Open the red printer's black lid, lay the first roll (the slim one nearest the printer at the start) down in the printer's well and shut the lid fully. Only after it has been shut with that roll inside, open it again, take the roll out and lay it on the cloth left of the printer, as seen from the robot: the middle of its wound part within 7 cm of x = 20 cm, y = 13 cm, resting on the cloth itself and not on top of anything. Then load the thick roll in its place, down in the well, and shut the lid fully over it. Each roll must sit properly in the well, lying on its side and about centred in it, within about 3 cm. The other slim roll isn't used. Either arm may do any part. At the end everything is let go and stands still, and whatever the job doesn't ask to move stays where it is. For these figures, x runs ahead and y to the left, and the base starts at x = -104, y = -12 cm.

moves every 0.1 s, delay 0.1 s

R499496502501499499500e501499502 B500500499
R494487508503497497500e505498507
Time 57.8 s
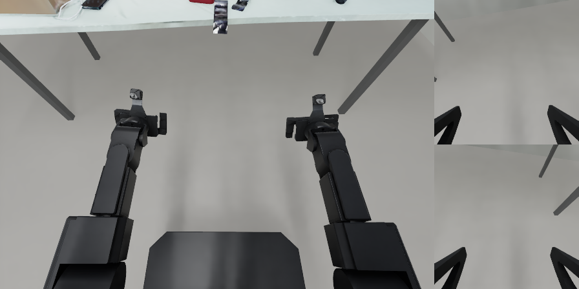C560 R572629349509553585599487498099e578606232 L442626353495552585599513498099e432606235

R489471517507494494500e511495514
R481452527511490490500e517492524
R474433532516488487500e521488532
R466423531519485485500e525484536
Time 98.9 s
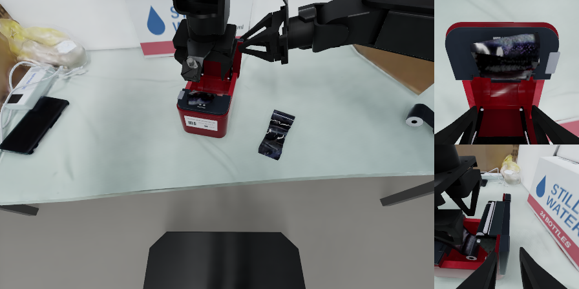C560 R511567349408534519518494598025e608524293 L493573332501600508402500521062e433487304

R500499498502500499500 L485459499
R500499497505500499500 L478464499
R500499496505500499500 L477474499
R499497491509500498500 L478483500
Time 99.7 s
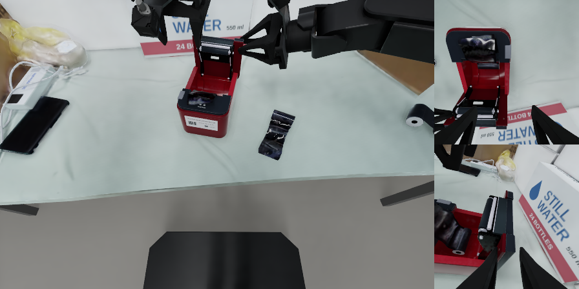C560 R510566348411535530518466592025e612523291 L481556333503600509402501520062e423475294

R495503474516498497500 L499496498
R495506473516498497500 L499496499e496502499
R494507473516497497500 L499498499e495504500
R495509474516497496500 L501500498
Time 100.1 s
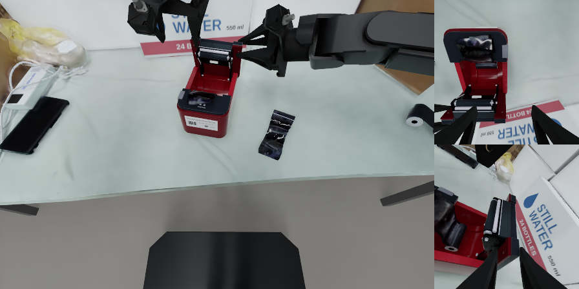C560 R509565343413531540515440579025e614525288 L481555333501599510402499521062e423474294

R496509476516498496500 L501502498
R497513476515498496500 L501503498
R497516476515498496500 L501503498
R498518477515499496500 L500502499
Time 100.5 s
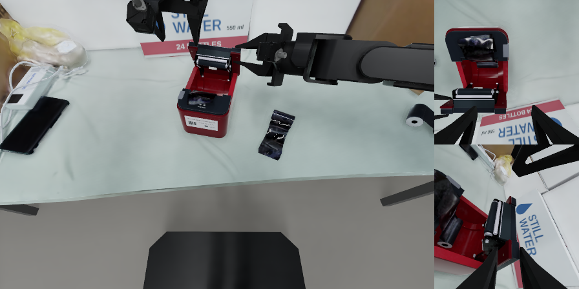C560 R508566338415524547510419558025e615529287 L481555333502599510402500521062e422475294

R498519478514499496500
R499520480514499495500
R499519482515499495500
R500518483514499496500
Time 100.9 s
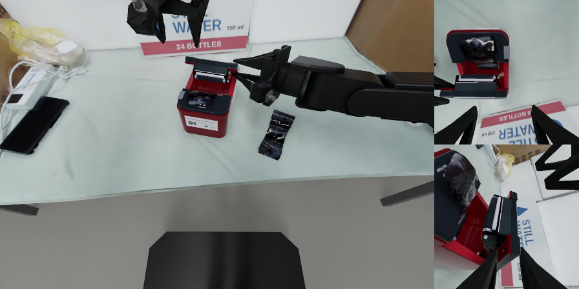C560 R507570334417516553503406534025e615534286 L481555332502600509402500521062e422475294

R500517484513499497500
R505515486510499497500
R509514489507500497500
R509510493504501498500
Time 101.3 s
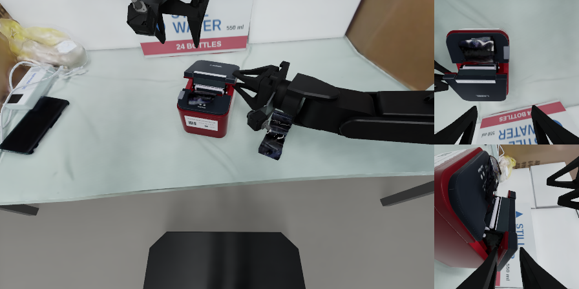C560 R507574330417509554498401513025e615538285 L481555332502600509402500521062e422475294

R509510495501501499507
R508508494502500499507
R510510494503500499505
R510511494
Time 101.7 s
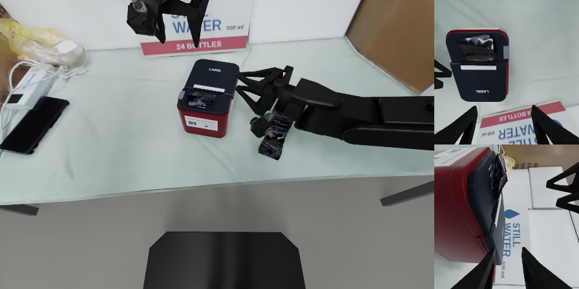C560 R509574329417506555497400507031e616539284 L481555332502600509402500521062e422475294

R509513496501501498507
R509512497503501498507
R508511498
R507511499
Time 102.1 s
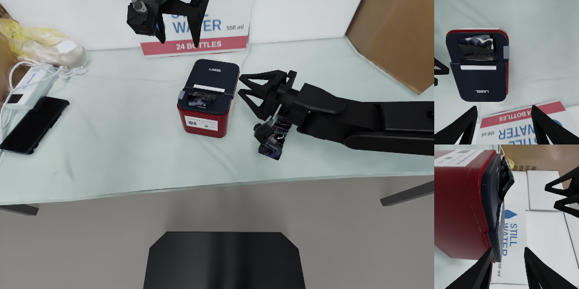C560 R510575327416504554496400502037e617540283 L481555332502600509402500521062e422475294

R506508499
R505508499
R504507499
R502504499
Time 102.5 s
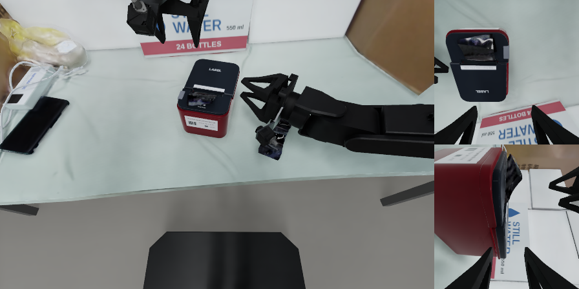C560 R512577327417506555495400503037e618540282 L481555332502600509402500521062e422475294

hold
hold
hold
hold
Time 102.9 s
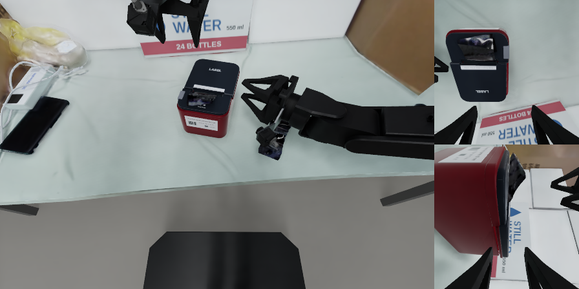C560 R512578327417506555495400503037e618541282 L481555332502600509402500521062e422475294

hold
R498500500
R496500501
R491501502
R486501503
R481500503
R481499503500498501500
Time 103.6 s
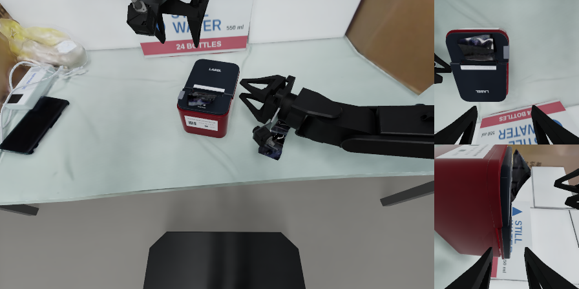C560 R510579328418506556494400503037e616541283 L481555332502600509402500521062e422475294

R486496503
R489494503
R490490502
R490486501499498501500
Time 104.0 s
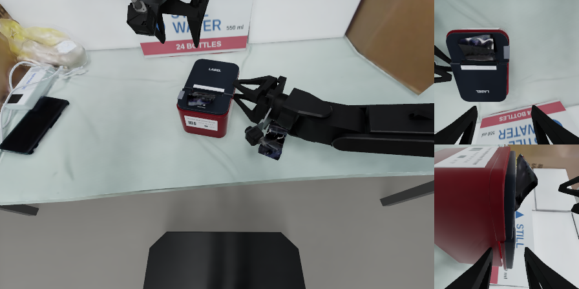C560 R507580329417507556494400504037e614542285 L481555332502600509402500521062e422475294

R491483501496498502500
R492478503494499504500
R493475502490498505500
R493475501487497506500
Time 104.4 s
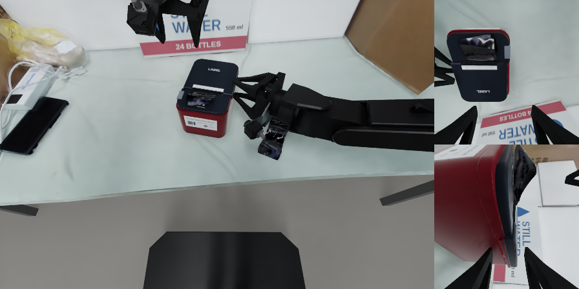C560 R507580331418514556494401516037e614541286 L481555332502600509402500521062e422475294

R494473502486498507495
R494472502486498507495
R494470503487498507489
R495470506486498507492
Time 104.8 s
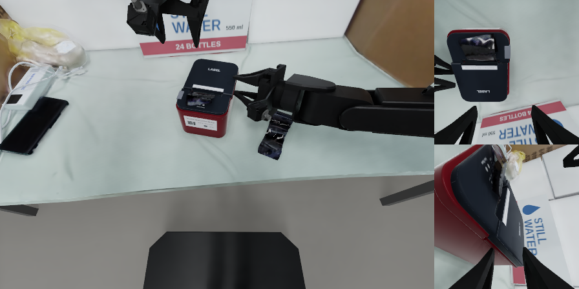C560 R507578332417523551501409541031e614537286 L481555332502600509402500521062e422475294

R497473507486498507500
R499473511486499506500
R500475513486500505500
R502477517487501505500
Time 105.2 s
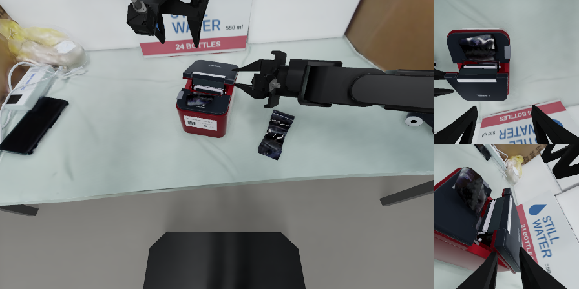C560 R507574332414528542506424564025e615532287 L481555332502600509402500521062e422475294

R502479519486501505500
R502482519485501505500
R502482522486501505500 L503500500500500500507
R500482521486501505500 L506500499500500500507
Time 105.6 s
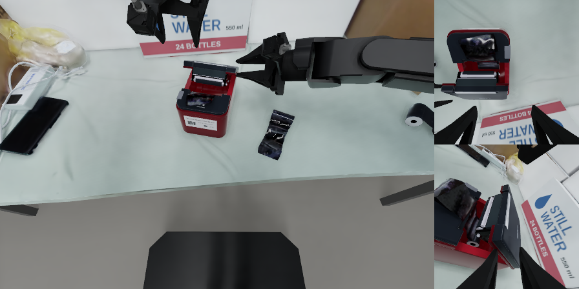C560 R509571336412533535511444582025e615528287 L481555332502600509402500521063e422475294

R499484521486501505500 L513501498500500500505
R499485521486501505500 L519502498
R499487522485501505500 L525504497
R499488522485501505500 L525504499
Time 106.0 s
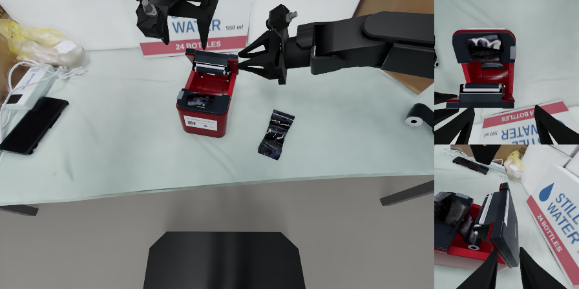C560 R510570341410535526515468594025e613526289 L485556331502600509402500521068e424476296

R500488522486501504500 L522514501
R500490521487501504500 L519524501
R499490516494501502500 L512520499
R498491511499501501500 L506518500
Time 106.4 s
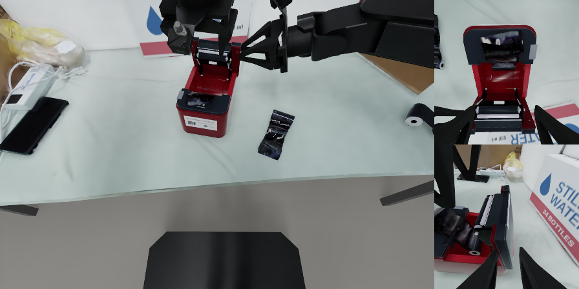C560 R511570347408535519517490598025e610525292 L492562331502600510402500521068e430481300

R496490505499499501500 L504516503
R495491503 L504520502
R494491504500499501500 L504518500
R495490503499499501500 L503513502
